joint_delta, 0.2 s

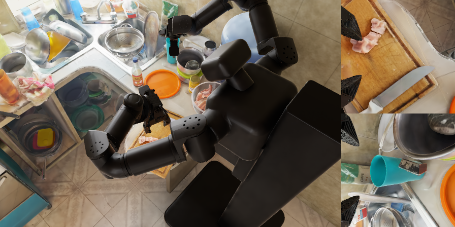R joints -121 -33 144 -99 12 29 60, 612 -337 217, 47 -50 -73, 73 68 0, 90. L joints -71 54 -87 -123 150 41 76, 295 119 102, 4 -8 -100, -37 -93 6, 67. Camera -212 580 1222, 39 -42 -82, -74 -68 0

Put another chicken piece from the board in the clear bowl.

L512526489515509453526501
